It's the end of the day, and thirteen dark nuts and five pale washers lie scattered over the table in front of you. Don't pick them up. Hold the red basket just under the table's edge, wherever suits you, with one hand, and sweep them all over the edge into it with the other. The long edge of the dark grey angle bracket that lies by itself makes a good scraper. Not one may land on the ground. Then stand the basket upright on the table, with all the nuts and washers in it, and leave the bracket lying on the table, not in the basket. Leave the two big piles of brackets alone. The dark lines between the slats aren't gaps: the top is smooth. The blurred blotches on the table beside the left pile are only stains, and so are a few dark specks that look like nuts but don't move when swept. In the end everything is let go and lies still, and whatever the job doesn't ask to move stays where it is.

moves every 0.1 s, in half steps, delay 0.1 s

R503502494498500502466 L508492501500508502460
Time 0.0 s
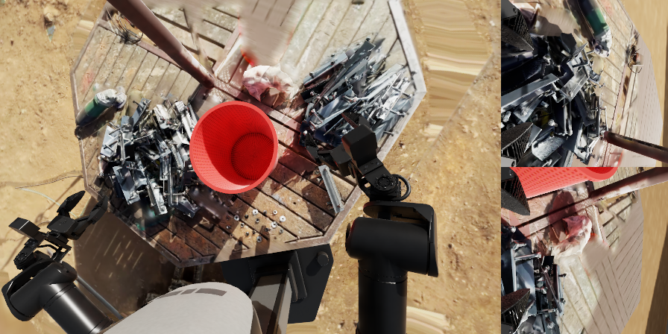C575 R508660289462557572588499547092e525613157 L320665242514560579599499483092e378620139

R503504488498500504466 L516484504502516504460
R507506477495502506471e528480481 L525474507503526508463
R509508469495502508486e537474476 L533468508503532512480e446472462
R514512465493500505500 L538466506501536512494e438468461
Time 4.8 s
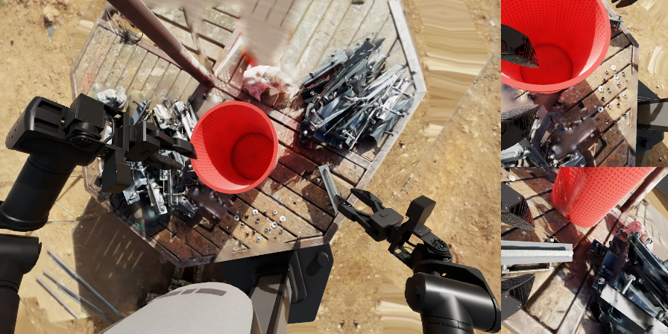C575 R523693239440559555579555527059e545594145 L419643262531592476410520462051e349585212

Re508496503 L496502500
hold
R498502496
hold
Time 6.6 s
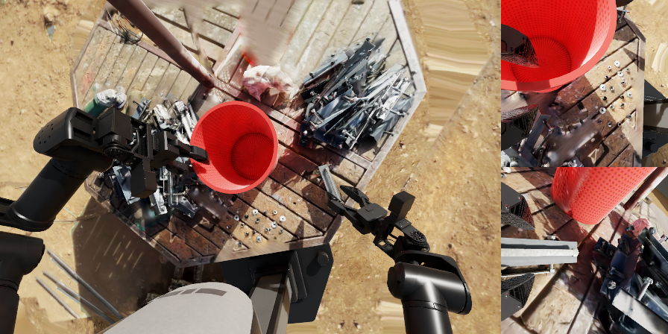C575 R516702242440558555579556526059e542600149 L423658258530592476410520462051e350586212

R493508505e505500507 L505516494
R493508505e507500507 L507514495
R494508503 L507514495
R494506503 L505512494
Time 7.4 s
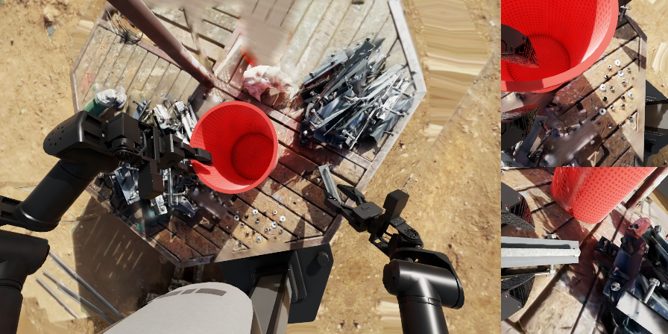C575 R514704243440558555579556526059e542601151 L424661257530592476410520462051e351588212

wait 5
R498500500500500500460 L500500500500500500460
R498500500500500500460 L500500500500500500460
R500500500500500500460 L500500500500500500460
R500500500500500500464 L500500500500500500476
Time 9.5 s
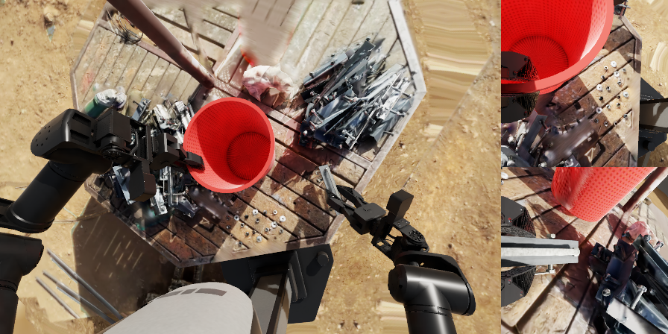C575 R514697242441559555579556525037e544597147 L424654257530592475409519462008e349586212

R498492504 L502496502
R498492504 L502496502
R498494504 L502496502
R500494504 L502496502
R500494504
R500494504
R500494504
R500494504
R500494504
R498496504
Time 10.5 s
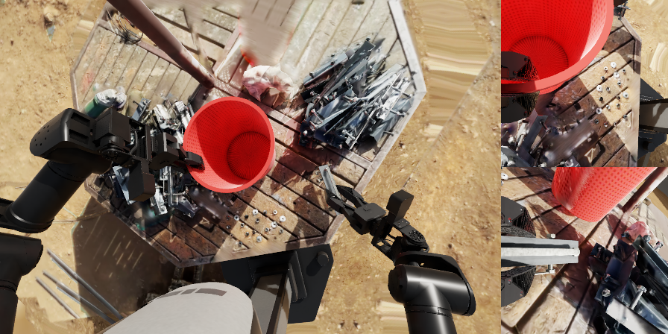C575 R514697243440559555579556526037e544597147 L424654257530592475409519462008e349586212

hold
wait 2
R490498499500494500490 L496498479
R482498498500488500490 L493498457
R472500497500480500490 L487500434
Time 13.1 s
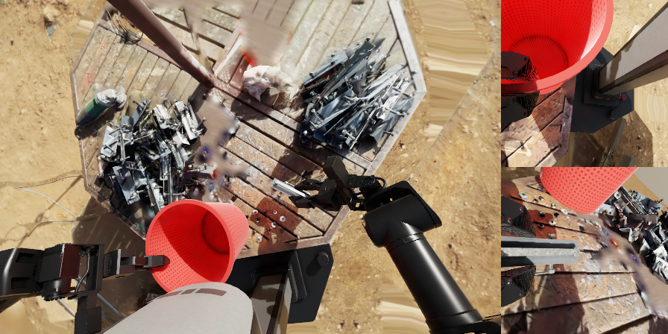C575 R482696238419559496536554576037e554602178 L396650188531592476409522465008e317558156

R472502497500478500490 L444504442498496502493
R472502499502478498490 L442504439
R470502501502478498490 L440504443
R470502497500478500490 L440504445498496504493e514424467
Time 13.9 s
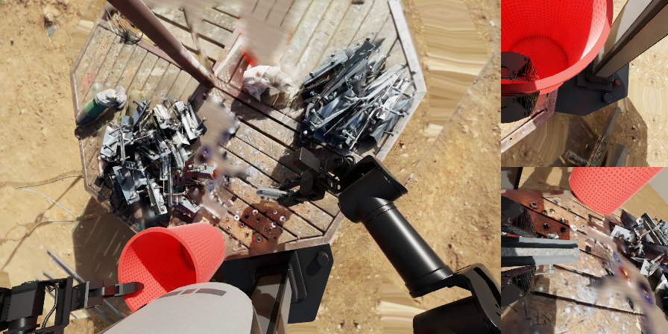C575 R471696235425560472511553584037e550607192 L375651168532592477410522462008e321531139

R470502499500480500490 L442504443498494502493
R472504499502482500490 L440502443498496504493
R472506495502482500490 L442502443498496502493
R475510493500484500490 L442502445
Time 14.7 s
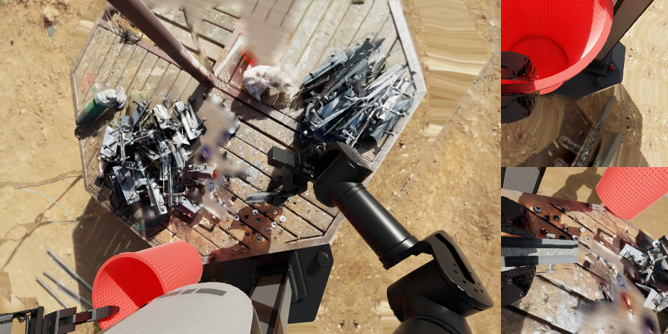C575 R462699233433560457492552585037e542611201 L352652148533592479412522458008e329518132

R487512494500492500490 L442502441496496502493
R489512493498492500490 L442502443498496502493
R490508497 L442502443
R496504502 L442504443498496502493
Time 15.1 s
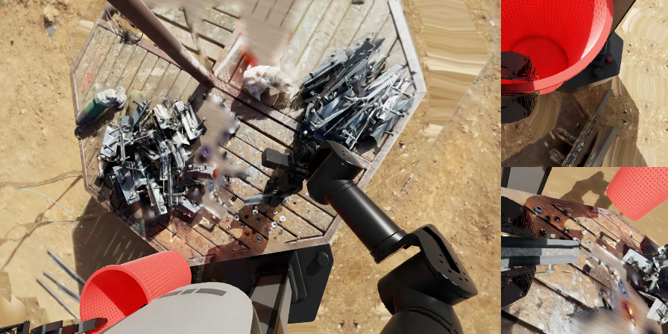C575 R459701232435560453488553584037e540612203 L341653138533592480413522456008e331516130

L442504443
L448516444498494502493
L452530444498494502492
L458536445e478526516
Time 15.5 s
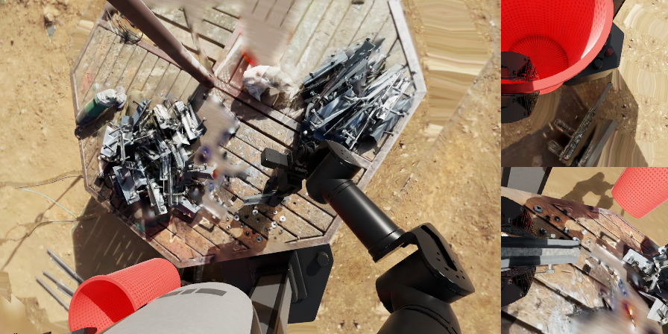C575 R460701232435560453488553584037e539612203 L330656129533592481414521454008e330518130

L474550459496496500492e472538521
L488564464
L497572473498498498492
L499572476498498500492
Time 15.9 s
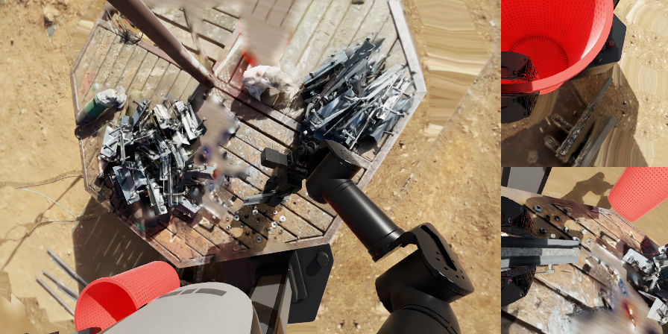C575 R460701232435560453488553584037e539612204 L327668124534592481415521452008e325527134

L500572478498496500492
L504574480
L504544484
L504544484
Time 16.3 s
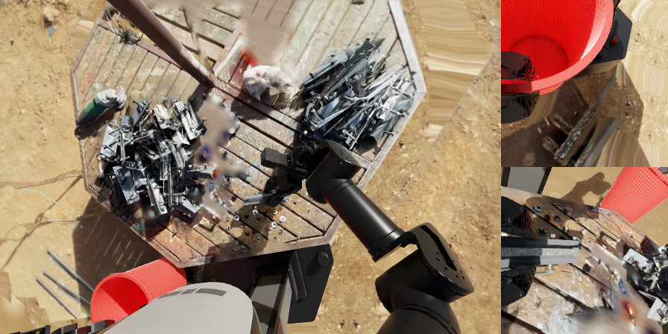C575 R460701232435560453488553584037e539612204 L327680122534592482416521450008e321539137

L500560484498498500492
L504574482
L504544482
L502542480496500500492
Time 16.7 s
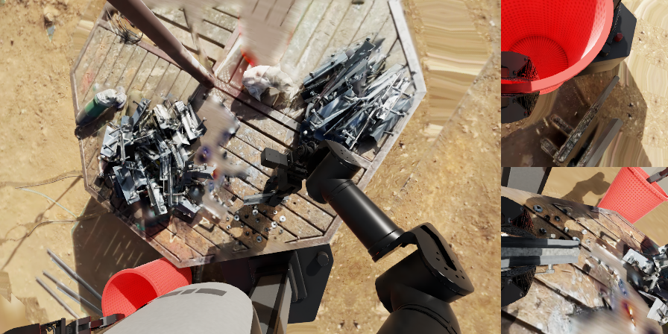C575 R460701232435560453488553584037e539612204 L327692121535592483416522450008e319549141

L500558478496498502492
L504572478498498500492
L505572476
L501572472496500500492
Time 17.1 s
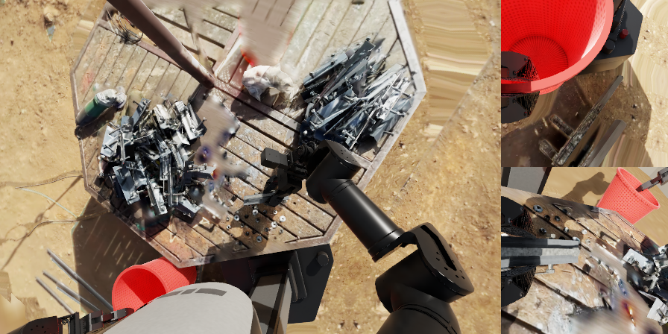C575 R460701232435560453488553584037e539612204 L327705120535592484418522447008e319561146

L503572474
L502542478
L501542476496500500492
L498558478
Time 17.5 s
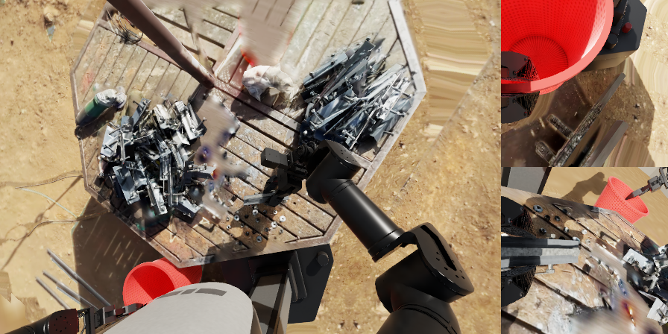C575 R460701232435560453488553584037e539612204 L327716118535592484419521446008e322576150

L505574476e543590497
L506544481e529554491
L500544480498498502492
L498558482
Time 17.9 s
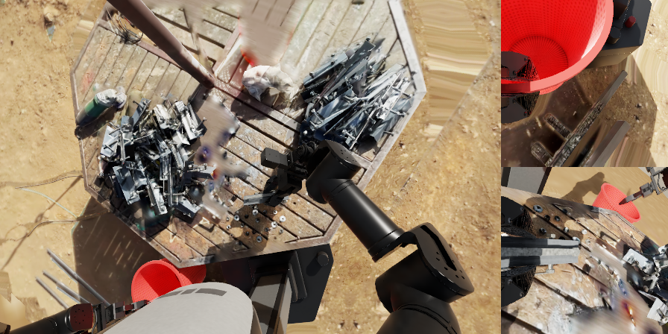C575 R460701232435560453488553584037e539612204 L327727116535592484419521445008e330590150

L504572480498500500492
L513554487496500500492
L511538493496500502492
L528518517498496500492
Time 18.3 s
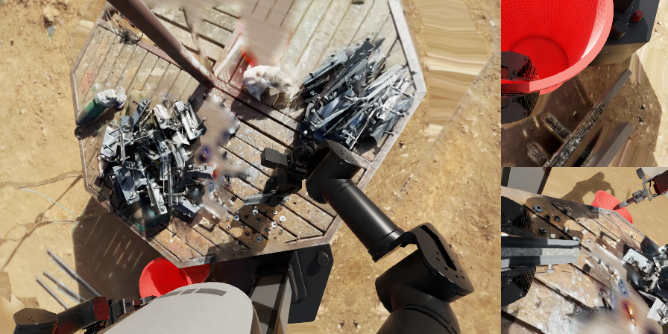C575 R460701232435560453488553584037e539612204 L329738116536592484420521443008e339602150

L545508533498496502492
L542496541
L541496545502494498492
L550498544500494498492
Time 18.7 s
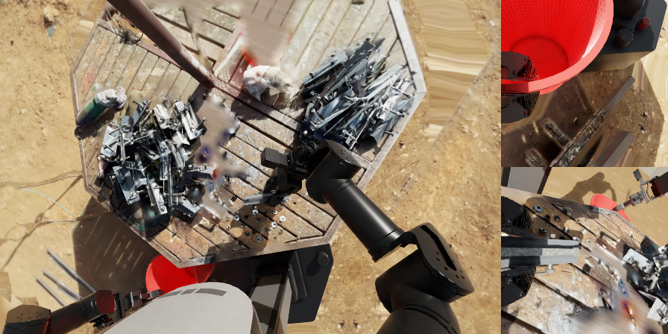C575 R460701232435560453488553584037e539612204 L337739122535592484422520441008e336599153

L553498548500494498492
L555498550500494498492
L557498547500494498492
L557498545500494500492
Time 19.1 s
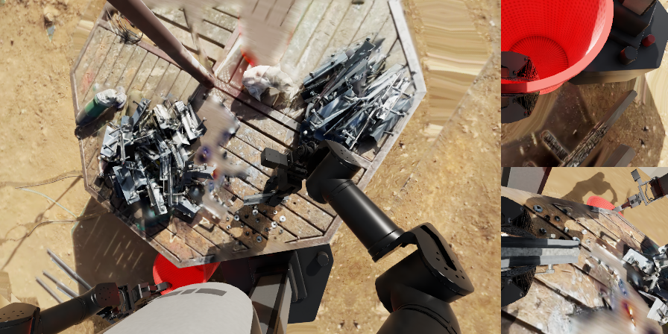C575 R460701232435560453488553584037e539612204 L348739132537592486425520437008e333596155

L562498539
L565498533
L567498530500498498492e499496490
L570498524e501500488
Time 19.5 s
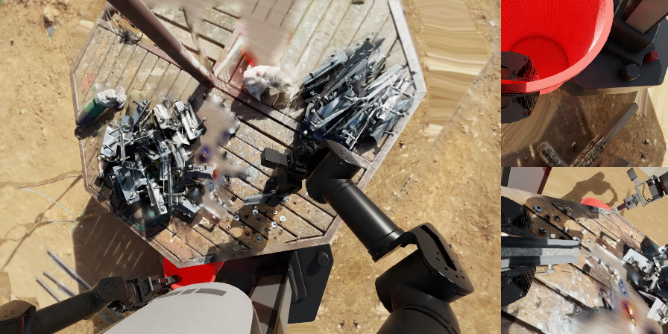C575 R460701232435560453488553584037e539612204 L360739141536592487426520436008e331594156

L573498514
L576498508
L578498509
L581498511
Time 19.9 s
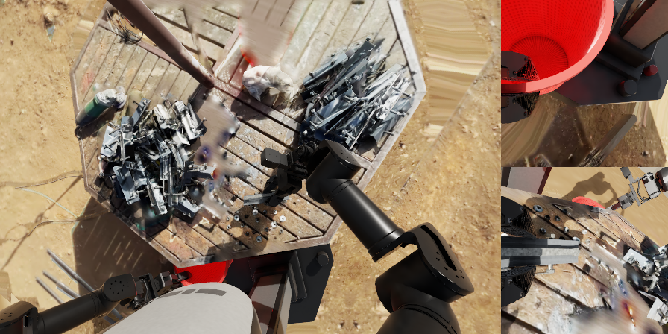C575 R460701232435560453488553584037e539612204 L374739144536592488427520435008e332595155

L580498509
L580498509500502498492
L580498507
L580498507
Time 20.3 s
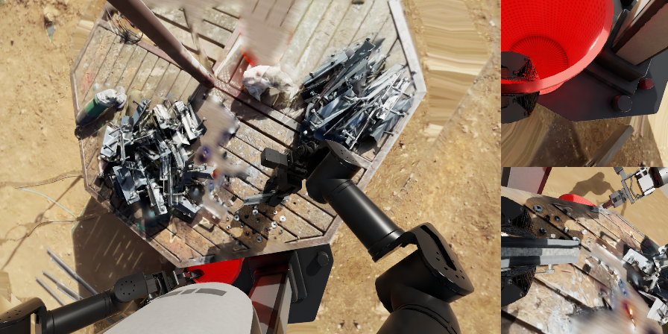C575 R460701232435560453488553584037e539612204 L388739148536593488426520435008e335598155

L580498509
L580498509
L580498509
L582498509
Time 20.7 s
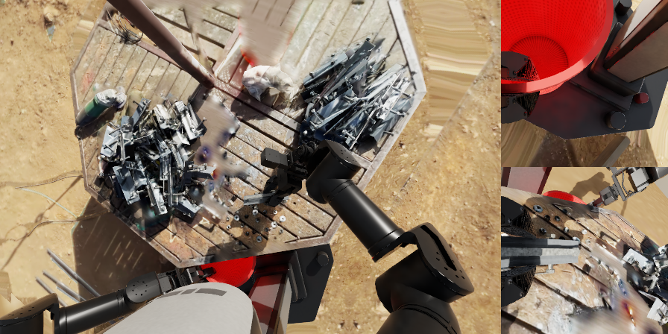C575 R460701232435560453488553584037e539612204 L402739151536593488426520435008e339602156

L580498509e531528489
L580498509e534528488
L580498509
L581498511
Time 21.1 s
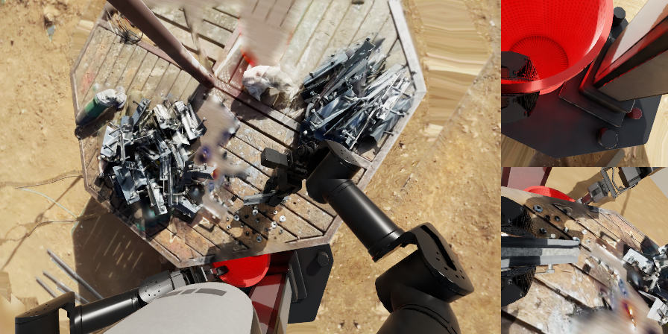C575 R460701232435560453488553584037e539612204 L416739154536592487426520435008e345608155

L579498513
L579496511
L577498511
L572500508
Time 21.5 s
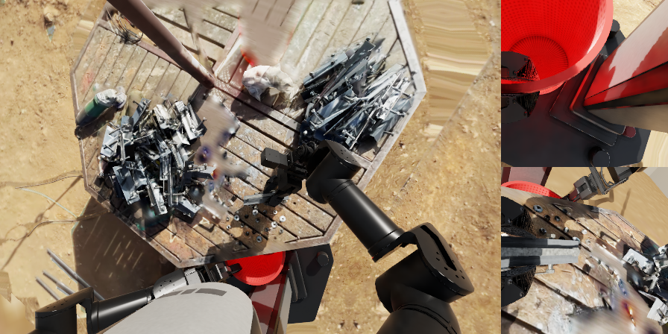C575 R460701232435560453488553584037e539612204 L431739157536592488427520435008e352613156

L550498503
L538498500
L534500502
L540500502
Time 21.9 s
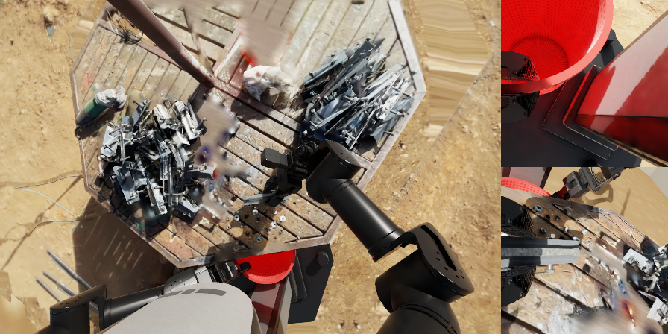C575 R460701232435560453488553584037e539612204 L439739159536592488427520435008e357616157

L534500500
L524500499
L519500496
L518500498
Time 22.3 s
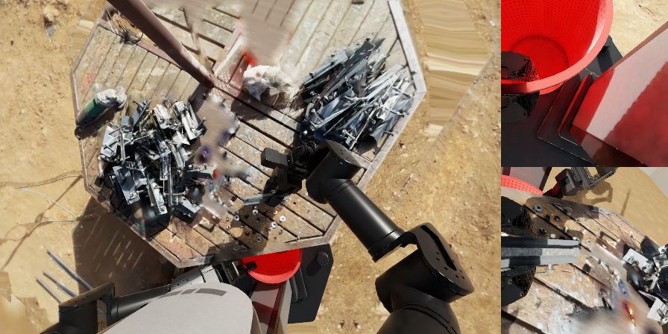C575 R460701232435560453488553584037e539612204 L444739160537592488427521435008e361617158

L516500498
L516498498e513504489
L517498496e511504489
L515500494
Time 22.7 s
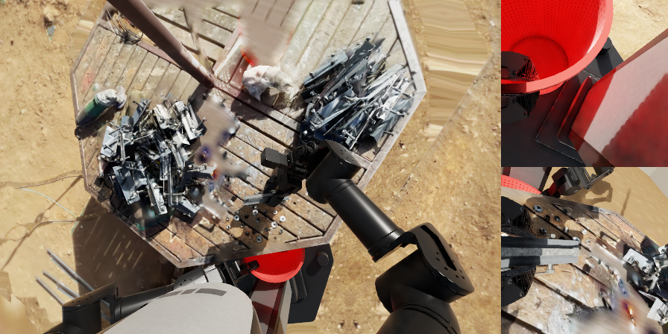C575 R460701232435560453488553584037e539612204 L447739161536592488427520435008e362618157

L511500495
L505500494
L503500494
L503500494
L503500494
L504498496
L502498496
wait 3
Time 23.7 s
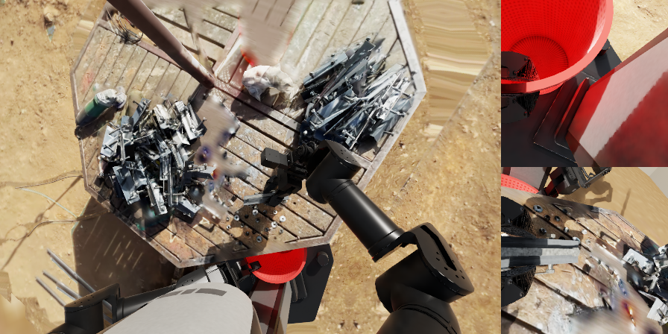C575 R460701232435560453488553584037e539612203 L448739160537592488426521436008e363619157

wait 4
R499512492
R500524486
R501520476
R503508470
R507502456
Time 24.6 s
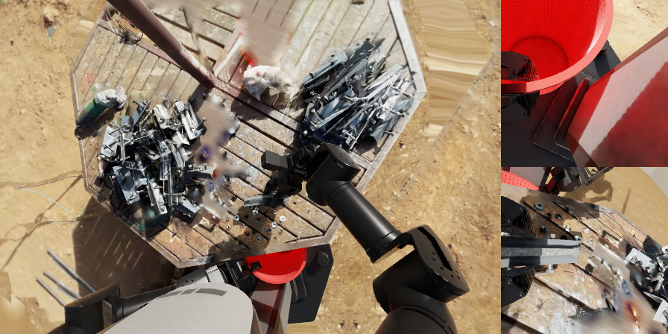C575 R459704229435560454488552585037e539613201 L448739160537592487426521436008e363619157

R510502445
R513502439
R511502439
R511502437
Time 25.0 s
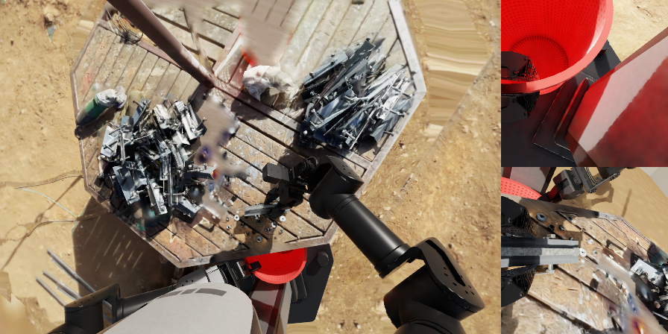C575 R460704220435560454488552585037e543611196 L448739160537592487426521436008e363619157

R511502437
R513504437
R513504437
R513502435
